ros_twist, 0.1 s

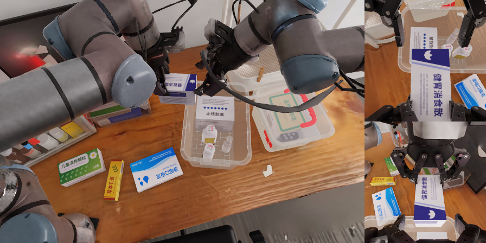R 445 39 265, -2 59 -81, 100 4 0, 84. L 442 131 234, 0 -18 -98, -100 -3 1, 54. Camera 74 6 747, 44 11 -89, 13 -99 -5

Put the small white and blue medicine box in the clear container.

right_twist: {linear: {x: -0.002, y: 0.031, z: -0.039}, angular: {x: 0.00, y: 0.00, z: 0.00}}
right_gripper: {position: 0.084}
left_twist: {linear: {x: 0.000, y: 0.000, z: 0.000}, angular: {x: 0.00, y: 0.00, z: 0.00}}
left_gripper: {position: 0.014}
